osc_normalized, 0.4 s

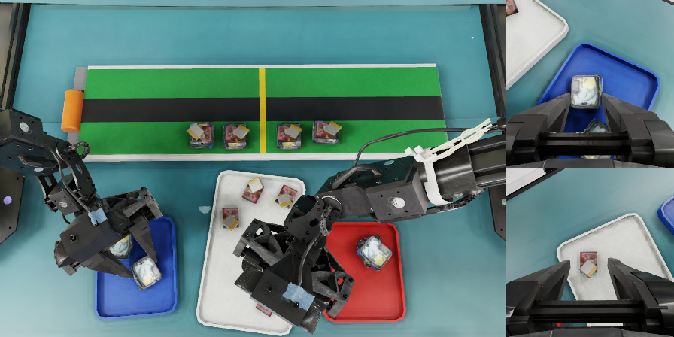R -140 -25 63, -52 33 -79, 52 85 1, 41. L -92 175 23, -61 -42 -67, -57 82 0, 36. Camera -133 0 685, 28 0 -96, 0 -100 0

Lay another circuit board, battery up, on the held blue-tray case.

[0.000, 0.006, -0.034, 0.000, 0.000, 0.000, -0.26, 0.000, 0.007, 0.053, 0.005, -0.001, 0.039, 1.00]
